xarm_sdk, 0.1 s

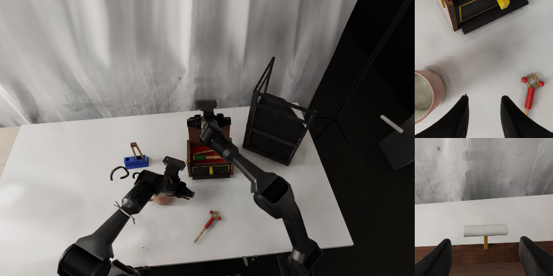R 525 -27 262, 81 -4 -58, -5 -100 1, 63. L 264 103 185, 28 -29 -92, -51 -85 12, 32. Camera -121 25 1057, 56 -4 -82, -9 -100 -1
right.set_servo_cartesian([524.7, -26.6, 261.7, 179.1, -54.5, -1.8])
right.set_gripper_position(539)
left.set_servo_cartesian([264.4, 103.1, 185.3, 172.5, -22.6, -27.9])
left.set_gripper_position(271)

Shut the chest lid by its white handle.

right.set_servo_cartesian([536.6, -27.7, 256.9, 179.9, -54.7, -1.8])
right.set_gripper_position(548)
left.set_servo_cartesian([264.4, 102.9, 185.4, 172.6, -22.5, -28.0])
left.set_gripper_position(268)
